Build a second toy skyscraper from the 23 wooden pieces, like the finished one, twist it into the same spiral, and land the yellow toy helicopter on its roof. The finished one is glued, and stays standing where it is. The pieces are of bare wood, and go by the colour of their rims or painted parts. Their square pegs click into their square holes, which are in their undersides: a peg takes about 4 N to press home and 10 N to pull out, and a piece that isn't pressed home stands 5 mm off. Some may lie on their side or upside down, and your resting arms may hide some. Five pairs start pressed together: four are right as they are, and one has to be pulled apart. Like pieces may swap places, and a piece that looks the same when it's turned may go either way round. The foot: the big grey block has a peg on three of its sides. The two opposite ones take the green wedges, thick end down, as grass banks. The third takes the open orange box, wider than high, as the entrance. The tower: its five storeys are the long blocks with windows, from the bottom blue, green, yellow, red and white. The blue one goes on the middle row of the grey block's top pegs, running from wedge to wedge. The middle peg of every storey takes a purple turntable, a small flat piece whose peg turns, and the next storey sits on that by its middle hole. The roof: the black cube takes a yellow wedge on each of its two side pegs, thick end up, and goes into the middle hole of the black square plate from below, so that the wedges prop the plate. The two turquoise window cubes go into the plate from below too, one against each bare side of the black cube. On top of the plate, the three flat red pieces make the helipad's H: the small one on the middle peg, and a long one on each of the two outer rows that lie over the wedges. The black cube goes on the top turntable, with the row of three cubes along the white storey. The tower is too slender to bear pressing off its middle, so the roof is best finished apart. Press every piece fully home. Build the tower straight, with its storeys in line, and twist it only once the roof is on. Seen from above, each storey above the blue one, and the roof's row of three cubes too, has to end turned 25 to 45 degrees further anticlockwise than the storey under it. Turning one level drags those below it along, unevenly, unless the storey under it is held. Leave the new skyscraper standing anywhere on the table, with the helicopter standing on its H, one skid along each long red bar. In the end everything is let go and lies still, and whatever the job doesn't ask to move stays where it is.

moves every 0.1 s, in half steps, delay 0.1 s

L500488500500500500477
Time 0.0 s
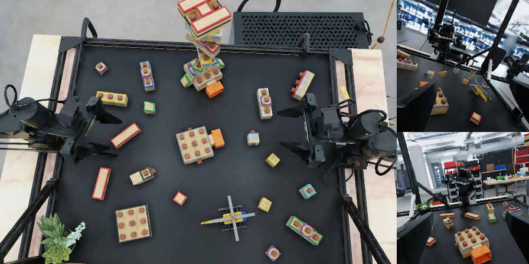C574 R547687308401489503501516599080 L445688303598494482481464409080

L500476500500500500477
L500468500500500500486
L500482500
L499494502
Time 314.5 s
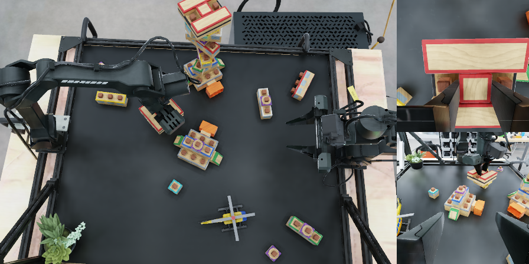C574 R553691304406533505505501600057 L469721330507599507566501425031

L499510502
L499510502
L500512500
L500510500
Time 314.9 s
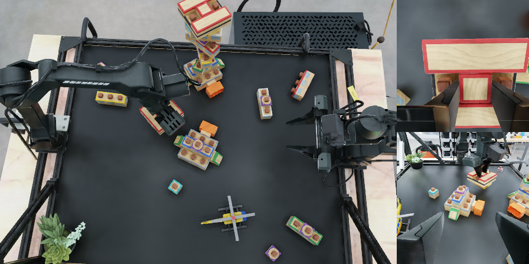C574 R553691304406533505505501600057 L469723330507599507566501425031

L500510500
L500506500
hold
hold
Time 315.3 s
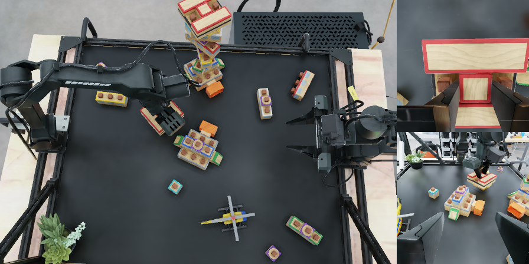C574 R553691304406533505505501600057 L469724331507599507566501425031

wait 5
L498504501
L497506503
L495506503
L498504501
L500504500
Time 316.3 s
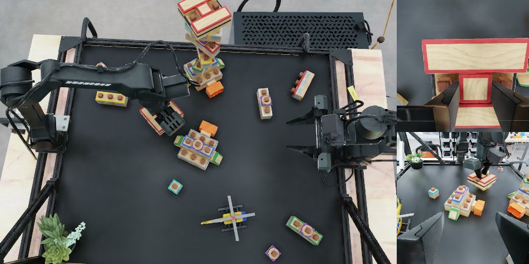C574 R553691304406533505505501600057 L468725331507599507567501425031

L500506500
L500506500
L498508499
L500508500
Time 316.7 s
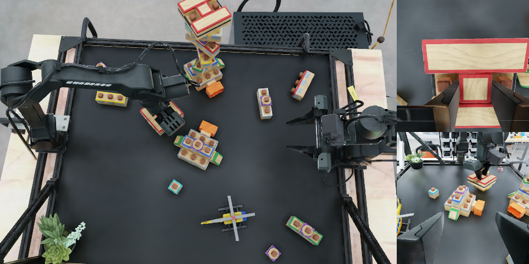C574 R553691304406533505505501600057 L468726331507599507567501425031

L499508502
L500506500
hold
hold
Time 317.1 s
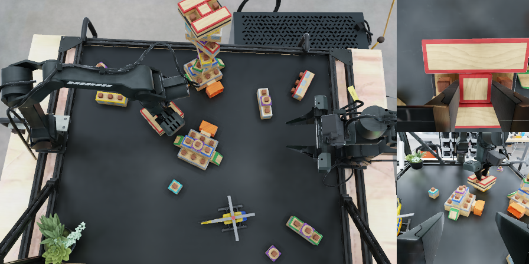C574 R553691304406533505505501600057 L468727331508599508566501425031

hold
L500506500
L500510500
L501510498
L500508500
L498510499
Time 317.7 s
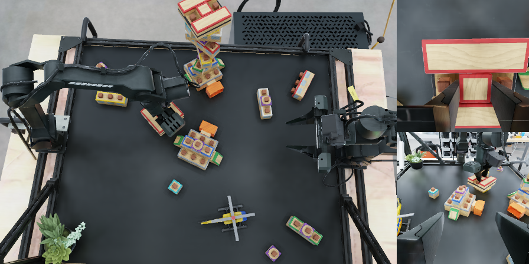C574 R553691304406533505505501600057 L469728331508599508567501425031

L498512499
L498512499
L498510499
L498502499
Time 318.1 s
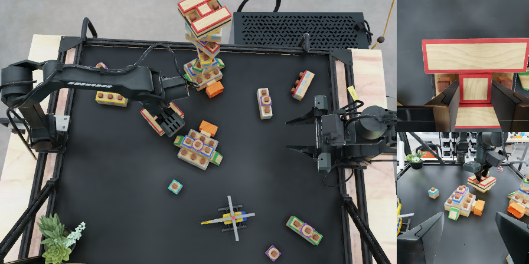C574 R553691304406533505505501600057 L469728331508599508567500425031

L496496499
hold
hold
hold
hold
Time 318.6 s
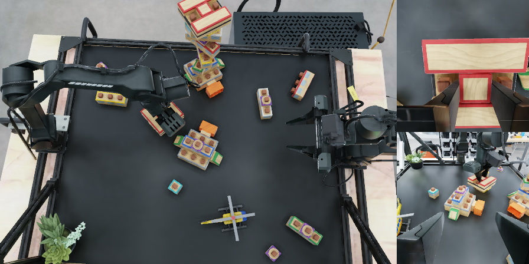C574 R553691304406533505505501600057 L469728331508599508567501425031

L500490500
L500476500
L502468501
L502468501
L500468500
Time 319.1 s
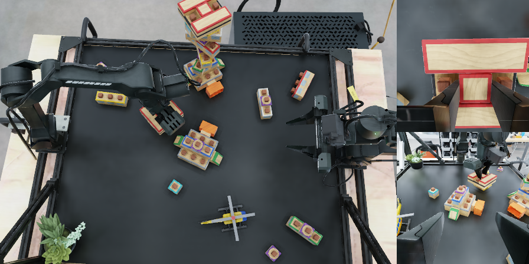C574 R553691304406533505505501600057 L468724331507599507566501425031

L500468500
L502468501
L502478499
L500478500
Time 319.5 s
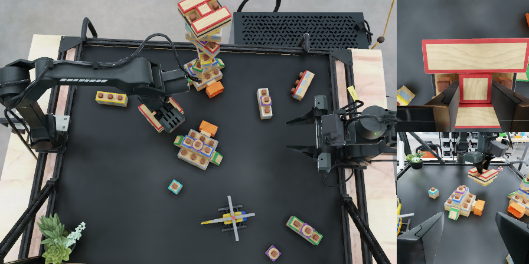C574 R553691304406533505505501600057 L469718331507599507566501425031

L500474500
L502466499
L502468501
L500468500
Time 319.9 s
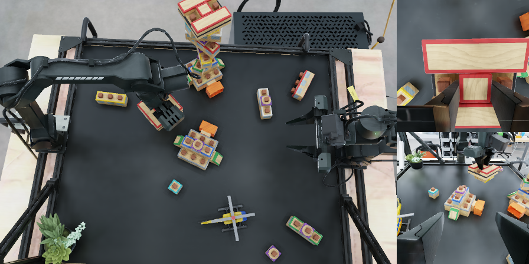C574 R553691304406533505505501600057 L469713331507599507566501425031

L500468500
L500468500
L500478500
L500480500
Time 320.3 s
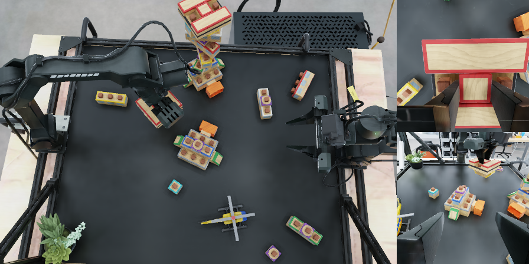C574 R553691304406533505505501600057 L469708331507599507566501425031

L500474500
L500468500
L500468500
L501470498
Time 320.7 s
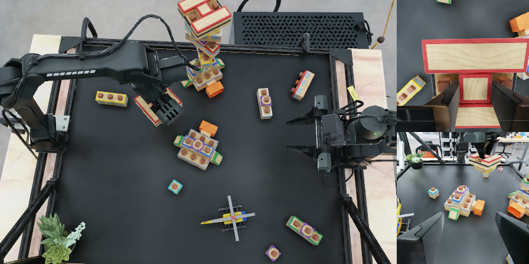C574 R553691304406533505505501600057 L469703331507599507566501425031

L502468501
L500468500
L499478502
L499492502
